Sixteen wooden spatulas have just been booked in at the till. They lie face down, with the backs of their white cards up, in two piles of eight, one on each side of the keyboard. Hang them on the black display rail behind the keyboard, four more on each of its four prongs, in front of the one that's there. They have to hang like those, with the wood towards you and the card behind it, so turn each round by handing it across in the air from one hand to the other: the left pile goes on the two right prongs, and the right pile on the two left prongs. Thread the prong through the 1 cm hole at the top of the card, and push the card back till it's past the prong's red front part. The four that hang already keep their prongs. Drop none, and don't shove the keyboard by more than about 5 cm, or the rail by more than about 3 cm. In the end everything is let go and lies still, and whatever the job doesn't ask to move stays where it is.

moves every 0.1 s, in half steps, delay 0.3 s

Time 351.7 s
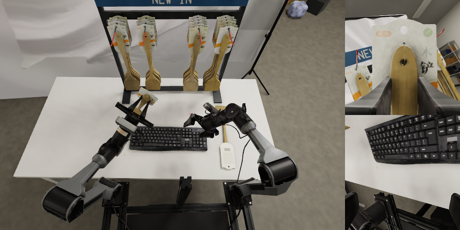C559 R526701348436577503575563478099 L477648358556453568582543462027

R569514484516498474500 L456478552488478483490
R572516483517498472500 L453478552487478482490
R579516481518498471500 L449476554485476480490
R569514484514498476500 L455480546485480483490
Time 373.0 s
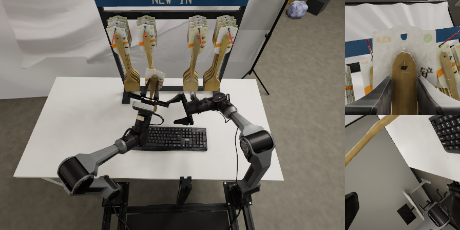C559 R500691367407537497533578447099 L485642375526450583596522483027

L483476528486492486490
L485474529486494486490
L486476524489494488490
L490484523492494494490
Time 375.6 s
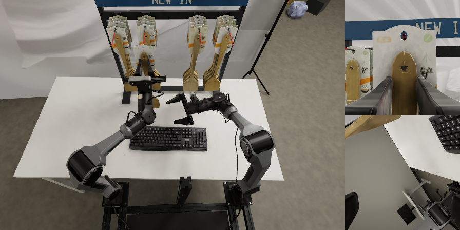C559 R500691367407537497533578447099 L475632393497466594600502504027

L499500507500498500490
L500500510
L498502512
L502508514499496502490
L503510515
L506510515
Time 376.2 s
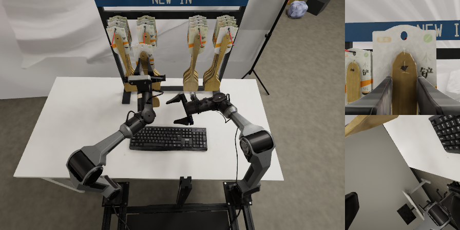C559 R500691367407537497533578447099 L475631393496465594600501505027

L502510514
L501514518498496503490
L501516521
L503514518
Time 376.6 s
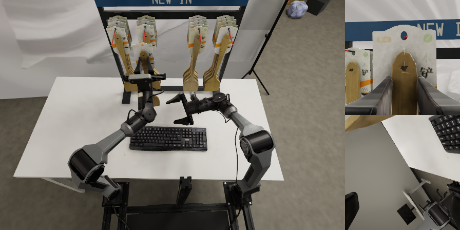C559 R500691367407537497533578447099 L475631395495465594600501506027

L503510518499496502490
L504508521
L503506522
L501506521500496500490
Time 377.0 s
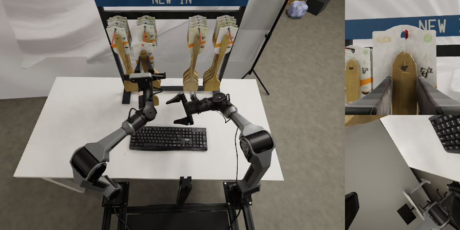C559 R500691367407537497533578447099 L474632397494466594600502507027

L503506515
L504508508
L503508505
L502506504
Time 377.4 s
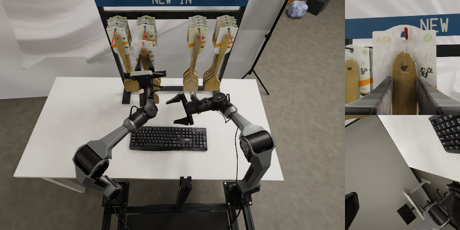C559 R500691367407537497533578447099 L474632400493466594600502508027

L502506504
L500504503
hold
hold
hold
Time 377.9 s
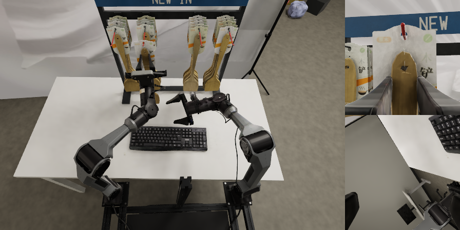C559 R500691367407537497533578447099 L475633401493466594600502508027

hold
hold
hold
L499500530500504500490
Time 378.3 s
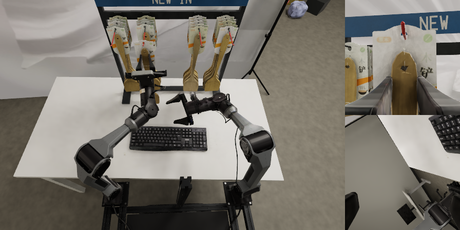C559 R500691367407537497533578447099 L475633401492466594600502509027

L500500561500508500490
L502502568497510500490
L503504577497512500490
L503504579497512500490
L502502571497512500490
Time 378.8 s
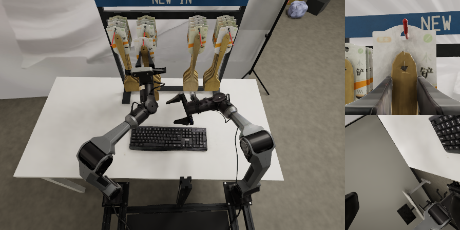C559 R500691367407537497533578447099 L474633406493465593600502508027

L502504558497508500490
L503504548
L504502531497502500524
L503502515497502500524
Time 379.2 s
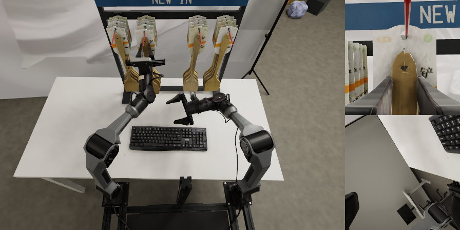C559 R500691367407537497533578447099 L474633418498466594600502503027

L503502505497502500519
L503508502
L503510502
L503510505
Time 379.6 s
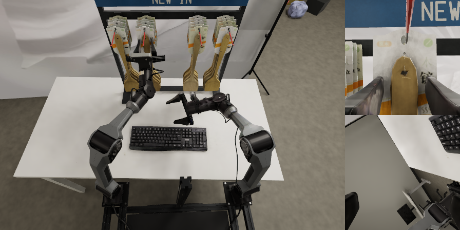C559 R500691367407537497533578447099 L474633423498465594600501502048

L502510504
L500508503
L499506502
L500506472
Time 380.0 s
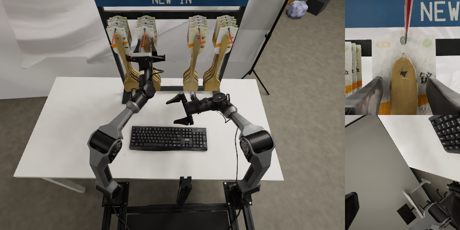C559 R500691367407537497533578447099 L475633423499466594600501501049

L500508442
L498504442
L500492426
L499488418
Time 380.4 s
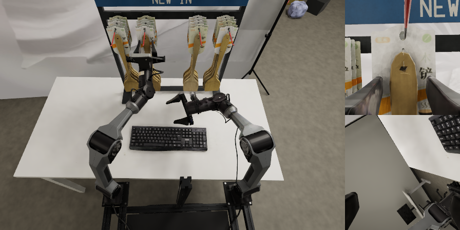C559 R500691367407537497533578447099 L475634423500467594600502501049

L498488406
L498488432
L496490431
L497494423
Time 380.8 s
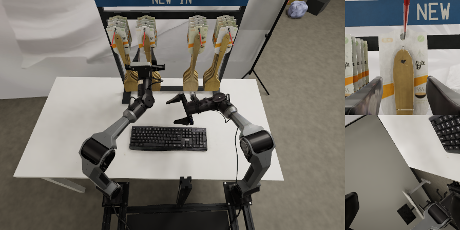C559 R500691367407537497533578447099 L475635411500468595600502501049

L499494415
L497492433
L496492443
L497494449
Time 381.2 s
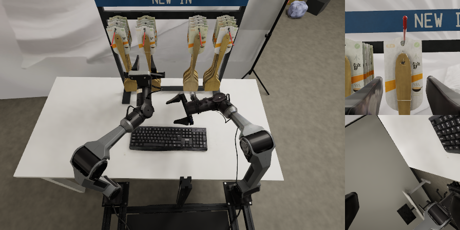C559 R500691367407537497533578447099 L475635401500468595600502501049

L496496451
L496496456
L496496463
L496496469
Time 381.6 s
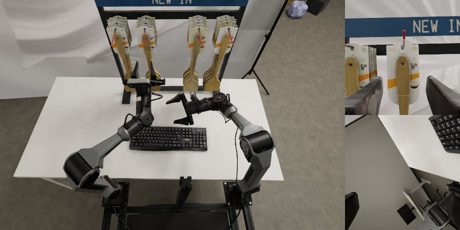C559 R500691367407537497533578447099 L475634391500467594600502501049

L497496472
L496496473
L497496475
L497496475
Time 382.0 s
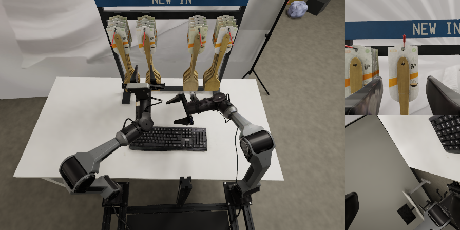C559 R500691367407537497533578447099 L475633385500467594600502501049

L498498480
L496498486
L496498492
L496498492
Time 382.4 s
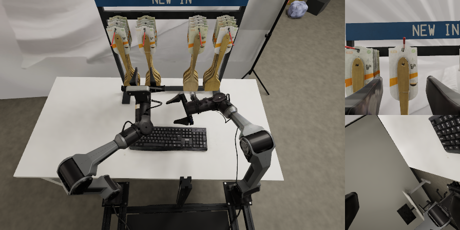C559 R500691367407537497533578447099 L475633382500467594600502501049

L496498492
L498496493
L498496493
L498498496
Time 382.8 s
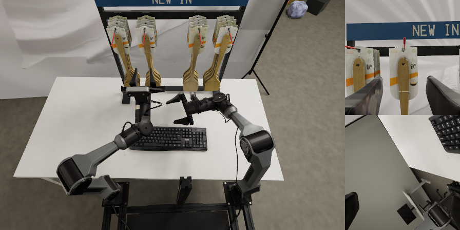C559 R500691367407537497533578447099 L475633382499467594600502501049

hold
hold
hold
hold
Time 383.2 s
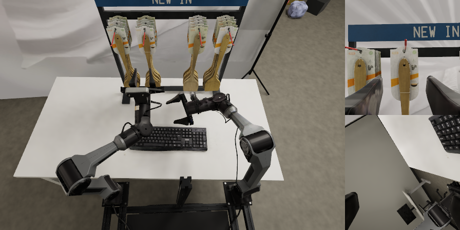C559 R500691367407537497533578447099 L474633381499466594600502502049

hold
hold
hold
hold
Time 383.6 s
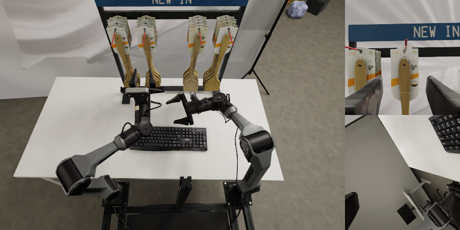C559 R500691367407537497533578447099 L474633381499466594600502502049

hold
hold
hold
hold
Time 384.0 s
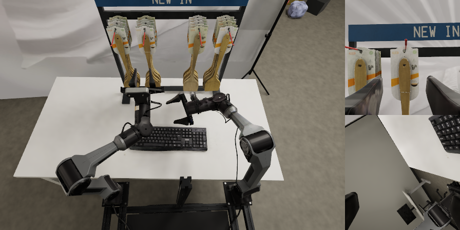C559 R500691367407537497533578447099 L474633381499466594600502502049

hold
hold
hold
hold
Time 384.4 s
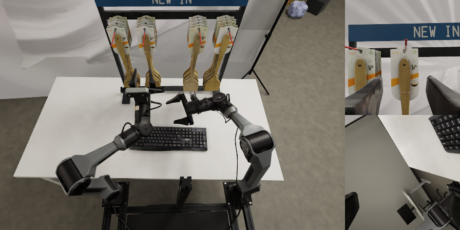C559 R500691367407537497533578447099 L474633381499466594600502502049

done
